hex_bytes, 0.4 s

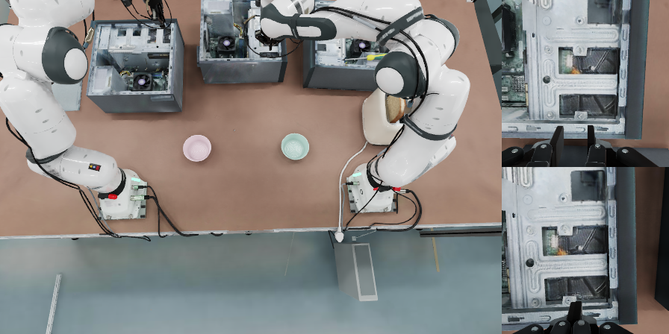R 90 939 763, 4 100 3, 100 -4 1, 2. L -352 915 858, 0 100 0, -4 0 100, 26. Camera 1144, 1 97 26, 100 -1 0

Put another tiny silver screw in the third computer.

80F80B9387F6806806FF3800800800800800800B49
